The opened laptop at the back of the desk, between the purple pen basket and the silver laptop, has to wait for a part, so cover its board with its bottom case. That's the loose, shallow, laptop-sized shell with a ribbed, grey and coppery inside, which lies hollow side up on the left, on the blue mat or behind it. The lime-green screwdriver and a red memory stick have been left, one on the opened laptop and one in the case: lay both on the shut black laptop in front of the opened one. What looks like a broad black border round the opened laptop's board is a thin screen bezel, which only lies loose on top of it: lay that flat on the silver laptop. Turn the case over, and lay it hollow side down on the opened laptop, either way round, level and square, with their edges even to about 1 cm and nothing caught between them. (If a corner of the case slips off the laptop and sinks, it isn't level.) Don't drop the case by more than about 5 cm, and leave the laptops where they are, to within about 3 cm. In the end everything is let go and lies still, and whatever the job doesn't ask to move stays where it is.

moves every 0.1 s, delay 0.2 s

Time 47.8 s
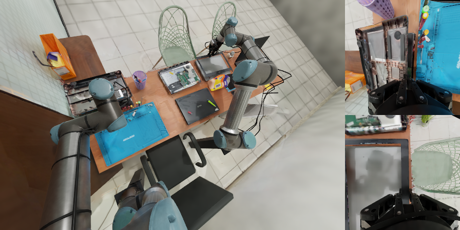C570 R635695467499600500458500591024 L432672310469594513544526414004

hold
R499502499
R499503499
R499504499
R499504499
R499504499
R500504499
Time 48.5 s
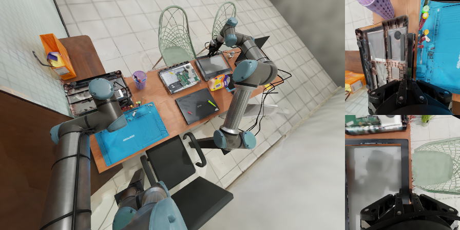C570 R635695467499600500458500591024 L432672310469594513544526414004

R500504499
R500504500
R500504500
R500504500
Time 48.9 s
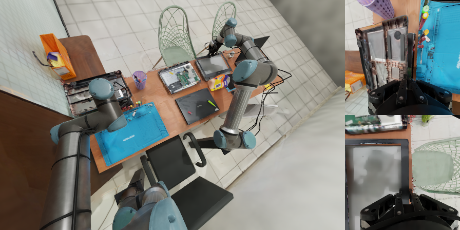C570 R635696467499600500458500591024 L432672310469594513544526414004

R500505499
R500505499
R500505499
R500504499
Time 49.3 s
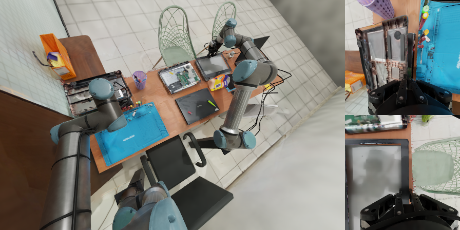C570 R635697467499600500458500591024 L432672310469594513544526414004

R500503500
hold
hold
R500500500500501500540
